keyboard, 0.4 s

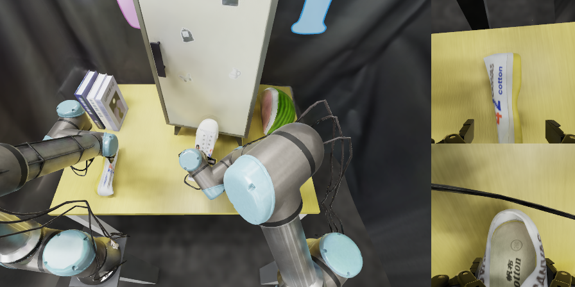R -52 967 530, 9 87 49, -98 -2 22, 77. L -489 919 492, -2 99 -10, -100 -1 9, 87. Camera 1053, 1 84 54, 100 -1 0

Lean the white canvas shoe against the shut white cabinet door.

R> d1 f1 w5 i1 x40
